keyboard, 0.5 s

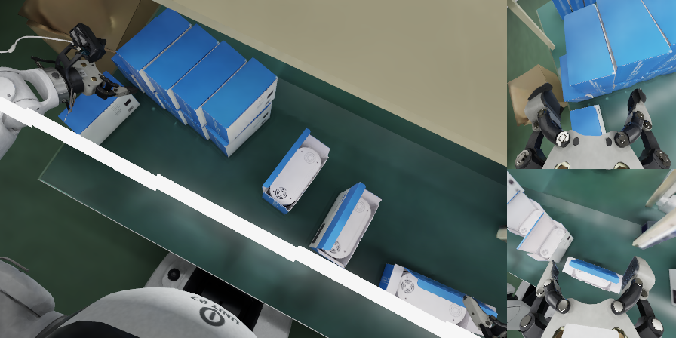R 444 610 -105, 4 58 81, 100 4 -8, 120. L -322 710 408, 63 52 57, 58 17 -79, 119. Camera 918, 0 98 21, 100 0 0

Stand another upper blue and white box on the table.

L> d1 r2 w1 z2
